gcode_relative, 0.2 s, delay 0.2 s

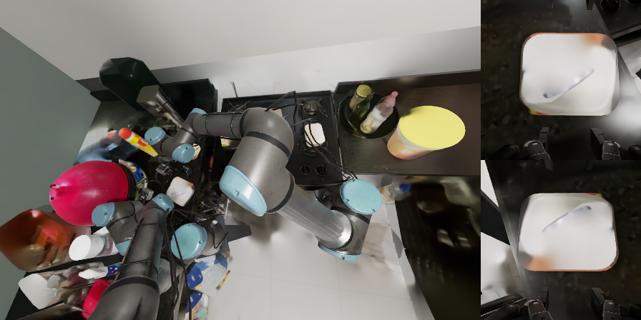R 338 376 155, -17 14 -98, 64 77 0, 52. L 196 494 156, 17 -14 -97, -63 -77 0, 51. Camera -28 -22 954, 40 10 -91, -23 -95 -20

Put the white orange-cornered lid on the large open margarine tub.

T1 G91 G1 X-0.4 Y-0.1 Z-1.6 A0.0 B0.0 C0.0 S52.5
T2 G91 G1 X-0.1 Y-0.4 Z-1.6 A0.0 B0.0 C0.0 S51.0
